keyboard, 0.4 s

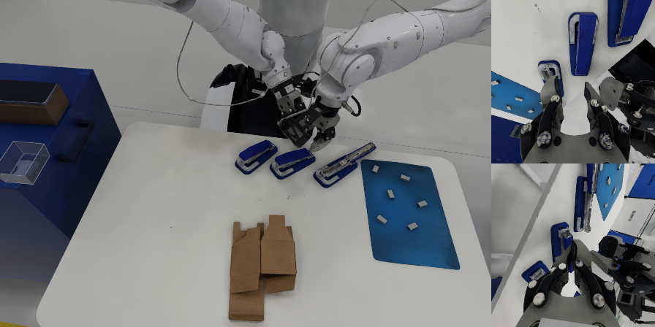R 180 650 594, 47 63 -61, 39 -78 -50, 0. L 194 629 533, -9 100 -5, -52 0 86, 37. Camera 729, 2 81 59, 100 -3 0

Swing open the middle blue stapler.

R> a14 f4 s9 e1 L> a44 f1 s14
